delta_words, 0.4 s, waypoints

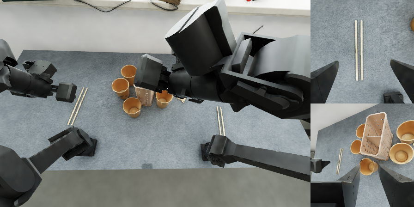R 23 282 187, -46 74 48, 86 51 4, 28. L -336 420 214, 4 97 24, 99 -1 -12, 86. Camera 546, 4 91 41, 100 -5 0

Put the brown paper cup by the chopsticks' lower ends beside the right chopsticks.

R right 3 down 64 away 15 tipaway 7 ccw 19 tipright 20 close 1 L right 0 tipaway 0
